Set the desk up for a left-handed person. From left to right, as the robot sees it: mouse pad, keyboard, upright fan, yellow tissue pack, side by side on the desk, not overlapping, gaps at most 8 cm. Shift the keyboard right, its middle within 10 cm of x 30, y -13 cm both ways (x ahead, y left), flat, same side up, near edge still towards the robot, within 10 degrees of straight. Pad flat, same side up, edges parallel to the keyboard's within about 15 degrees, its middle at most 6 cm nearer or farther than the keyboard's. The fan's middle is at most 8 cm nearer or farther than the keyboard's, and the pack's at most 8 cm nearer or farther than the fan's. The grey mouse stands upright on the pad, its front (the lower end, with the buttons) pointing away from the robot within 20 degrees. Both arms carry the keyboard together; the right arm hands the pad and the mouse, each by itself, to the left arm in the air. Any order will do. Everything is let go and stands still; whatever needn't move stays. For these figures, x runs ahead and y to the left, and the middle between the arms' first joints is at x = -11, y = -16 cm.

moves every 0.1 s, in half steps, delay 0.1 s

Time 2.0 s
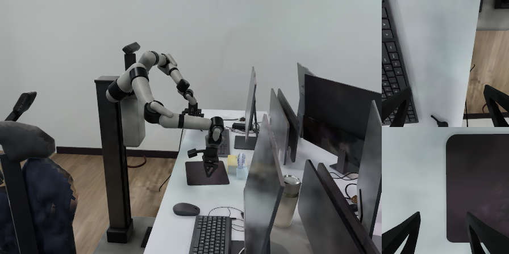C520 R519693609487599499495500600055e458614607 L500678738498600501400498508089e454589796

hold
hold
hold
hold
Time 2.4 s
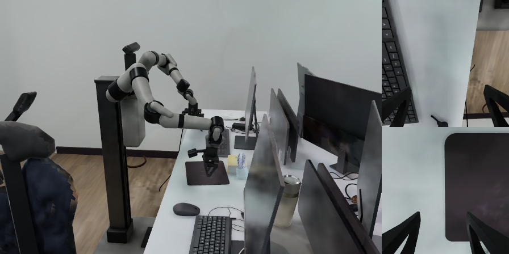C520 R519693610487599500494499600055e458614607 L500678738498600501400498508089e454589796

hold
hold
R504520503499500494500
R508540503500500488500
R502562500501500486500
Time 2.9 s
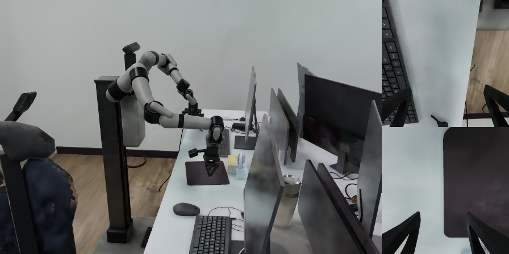C520 R521693611492600500493500600055e457615607 L500678738498600501400498508089e454589796

R496572497501500486500e479510490
R496554499501500492500e492496497
R492534497
R507514493
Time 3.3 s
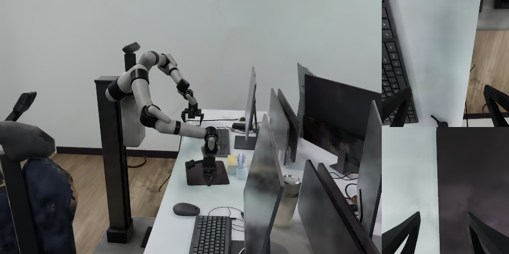C520 R520706611498600501493499600055e454618606 L500678738498600501400498508089e454589796

R503518496
R502514502
R500508502e504492501
R500504500e502490500
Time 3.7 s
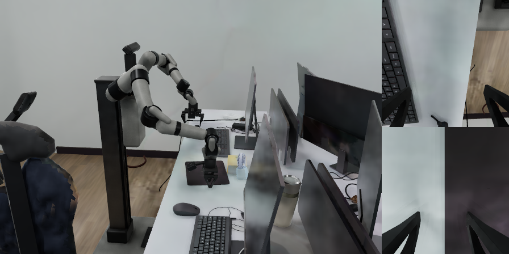C520 R521708610499600500493500600055e455619606 L500678738498600501400498508089e454589796

R496504497
R498504500
R498504500
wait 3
R498502502
hold
R498506500
R498508500
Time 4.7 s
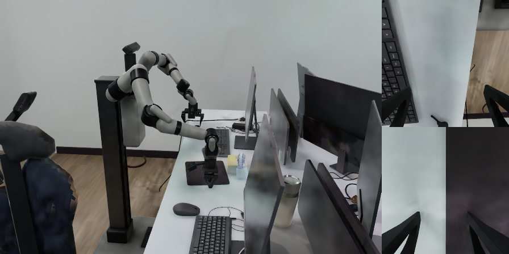C520 R521708610500600500494500600055e455618607 L500678738498600501400498508089e454589796

R500506500498500498460
R500504502500500498460
R497506495498498500460
R497506493498498502479
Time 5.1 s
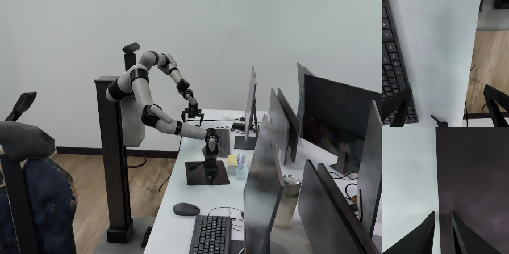C520 R522708612501600502493498600014e456618607 L500678738498600501400498508089e454589796

R495506493498500502492
R496504491498502502492
R494504491498502502492
R494504491
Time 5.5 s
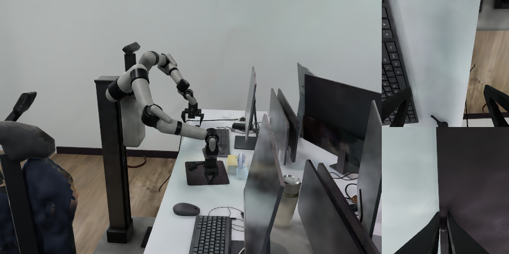C520 R522708612501600502493498600009e456618607 L500678738498600501400498508089e454589796

R495504493
R495504493
R494504491
R496504491
R495504493
R496504491
R494504491
R494504491
R495504493
R495504493
R495504493
R493504493
R485488483498502502492
R476474475498506502492
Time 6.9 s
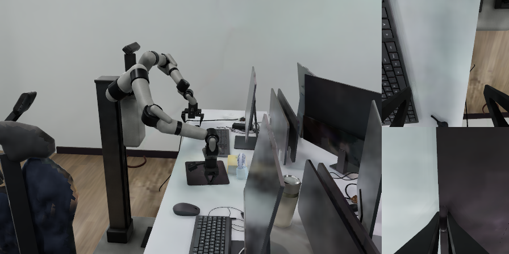C520 R522708612501600502493498600009e455617606 L500678738498600501400498508089e454589796

R457470447496512501492
R445470433498516500492
R436484415498522502492
R432494406498524502492e453456469
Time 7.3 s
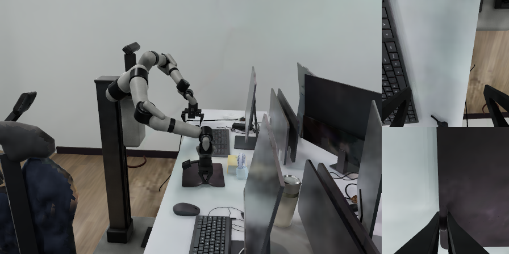C520 R516703605501600501500499600009e449612601 L500678738498600501400498508089e454589796

R437500409498524500492e460464476
R446498409500526500492
R464504410498526500492
R470512419498524500492
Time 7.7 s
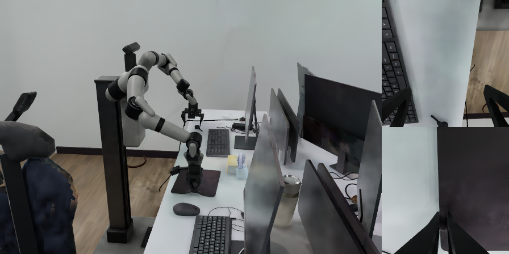C520 R502704585499600500519500598009e441606596 L500678738498600501400498508089e454589796

R481518448500516498492
R492520468500510498492
R501510486502504498528
R505502497500502498528
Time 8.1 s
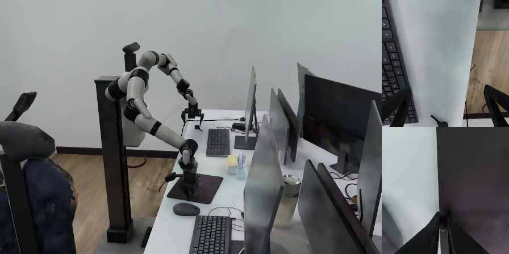C520 R497707574499600500530500595011e439608595 L500678738498600501400498508089e454589796

R504500501500500498521
R505500507
R505500507
R505500507
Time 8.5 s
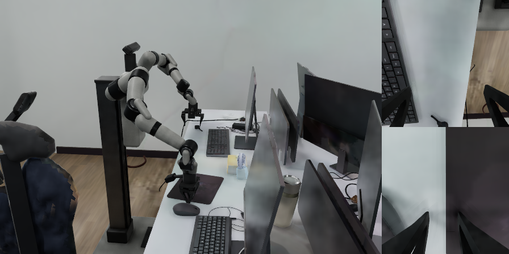C520 R497707573500600498531502595034e440608595 L500678738498600501400498508089e454589796

R503502507
R501502504
R501500504
hold
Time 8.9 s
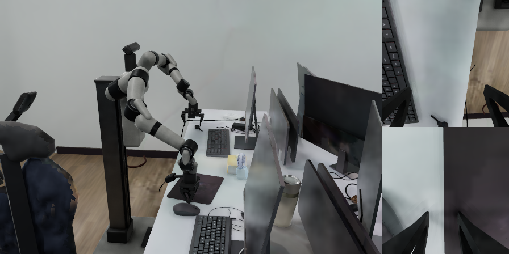C520 R498707573500600499531501595034e440608595 L500678738498600501400498508089e454589796

hold
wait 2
R500476500 L513506519496496499500
R500452500 L524514537492492499500
R509440528502516502507 L542526571489482496500
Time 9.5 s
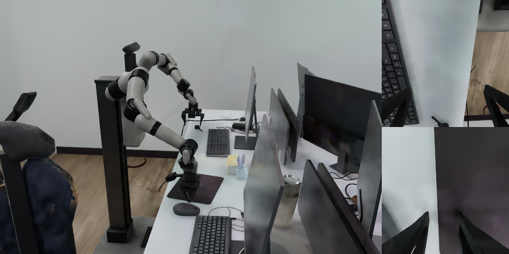C520 R498706576501600502530498595034e439607595 L501678739498600499400498508089e453588796

R516434548501532504506 L550536595486476497500
R529448587506542503512 L557540612484474497500
R535466606508550503509 L557542612482474497500
R532474614509552506514 L559542612482472497500
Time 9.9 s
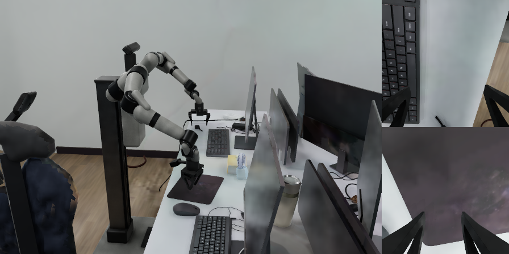C520 R501698591498600507553495585045e437599595 L512684756502599487400501494089e448587799

R530474613509552504510 L559542610482474497500
R534474614509552504513 L562540607483474495500
R531476609509554506509 L560542605482474497500
R532484614509554506512 L553540587480478496500
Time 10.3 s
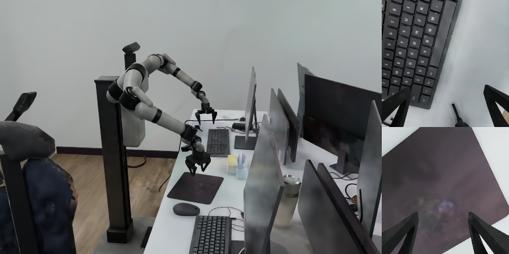C520 R508695617499599517582491557062e437596595 L526691779509597476403503476089e449591800

R530488623511552506509 L545540575480480498500
R530494627513550504509 L529532552486486501500
R530500625511550504505 L521526532489490502500
R532506626511552504507 L511514508492496501500
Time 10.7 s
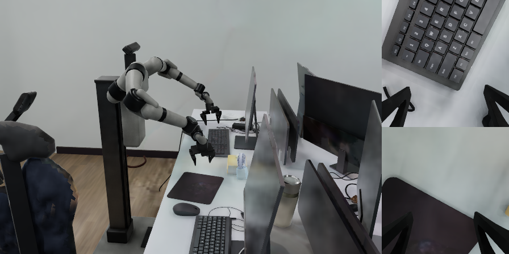C520 R513694639503597523597491525073e440598597 L534697795515594469407503463089e453599800

R530508634513550504505 L505506497
R528514635515550505507 L499504496
R532512634515552505505
R530508627515546505507
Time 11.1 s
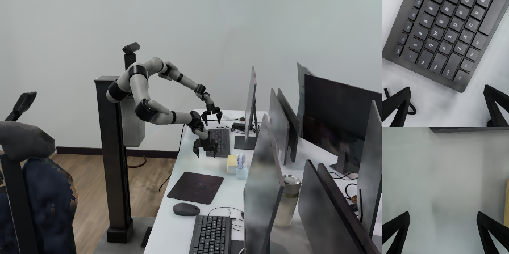C520 R520696664511595528599494485081e451611603 L536698796515593467407502462089e454602800

R525512620513542504505
R519512585509532504500
R509508561508522503500
R508504524504512503500
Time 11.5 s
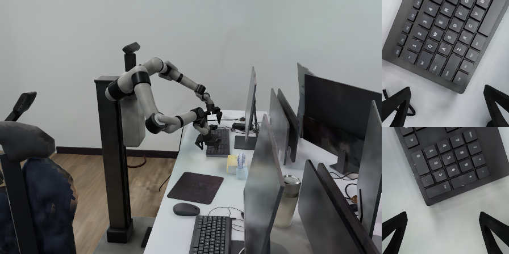C520 R525697689518593533589499455087e459631618 L536698795515593466407501462089e454602799

R506502503
R503500492
R503500492
R503500492
R503500492
R503500492
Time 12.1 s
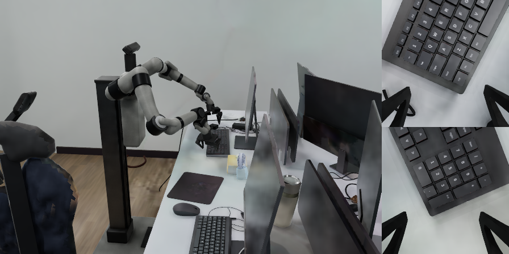C520 R526698691519592534588500452087e459634620 L536698795515593466407501462089e454602799

R503500494
hold
hold
hold
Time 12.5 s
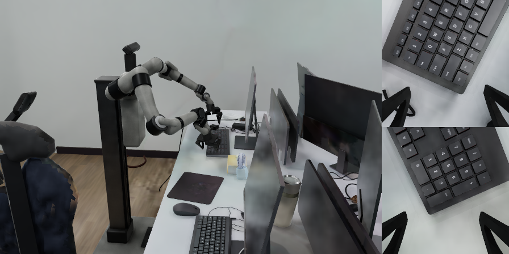C520 R526698691519592533587500451087e459634620 L536698795515593466407501462089e454602799

R500506500 L495506507500498500500
R498512502 L490514512500496500500
R498516502 L490520512
R497518506 L495520507
R497524504 L503520505
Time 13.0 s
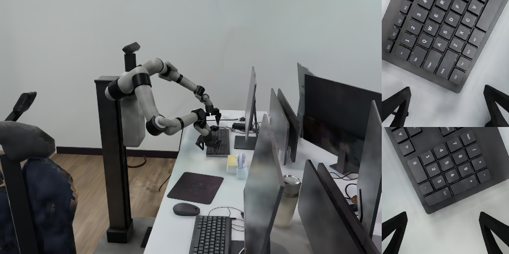C520 R526700690518593533587500451087e459634620 L533701796514593465408499461089e454603799

R499526504 L506522501
R497522508 L504522501
R494520513 L502520502
R497512516 L505512497
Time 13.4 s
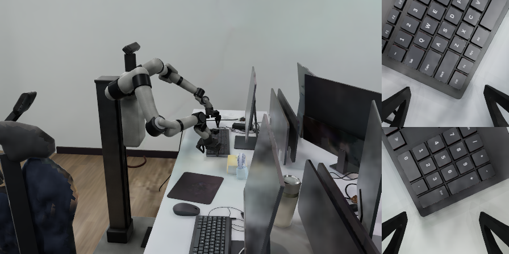C520 R526704689518593533587500450087e459636621 L534705795514592464408498460089e455606799

R501508518 L507506493
R502506521 L508504491
R500506520 L505504493
R500504520 L504504491
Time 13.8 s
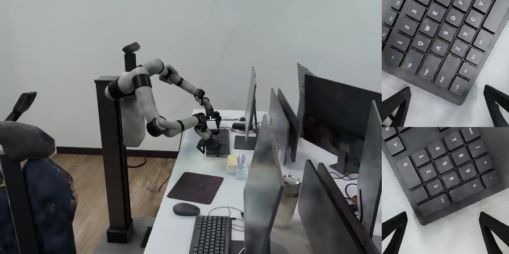C520 R527705691518593533587501450087e459637623 L534706794515592464409499460089e455607798

R498504520 L504502487
R499506518 L505504485
R499506516 L504504487
R496504511 L503504486
